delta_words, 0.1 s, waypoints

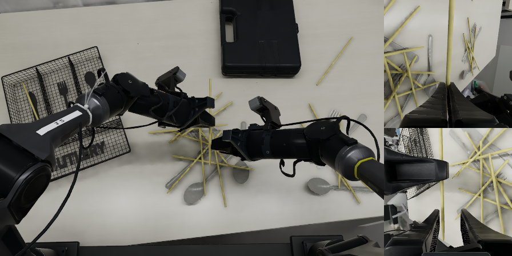R 76 709 238, -75 64 18, 65 76 1, 25. L 49 711 297, 77 64 2, 64 -77 -4, 3. Camera 849, 2 93 37, 100 -2 0

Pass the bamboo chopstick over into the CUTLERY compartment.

R right 20 up 15 near 10 tipaway 1 ccw 2 tipright 3 open 1 L left 33 up 7 tipaway 3 cw 3 tipleft 4 close 3
